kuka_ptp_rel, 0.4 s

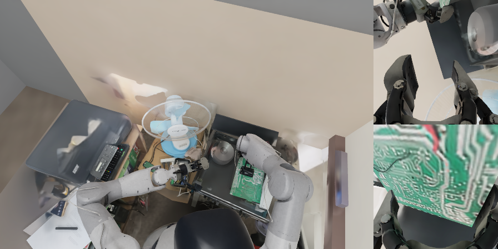R joints 28 -82 -78 -77 -98 -35 -32, 518 -283 129, 12 -26 -96, 30 93 -22, 110. L joints 31 -47 5 -101 132 14 -1, 434 -31 212, 40 -90 -17, 13 24 -96, 49. Camera 66 57 1293, 48 2 -88, 7 -100 2

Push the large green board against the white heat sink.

R: PTP_REL {A1 0.24, A2 1.15, A3 -0.13, A4 -0.43, A5 1.62, A6 -1.52, A7 1.23}
R: GRIP(110.1)
L: GRIP(49.8)
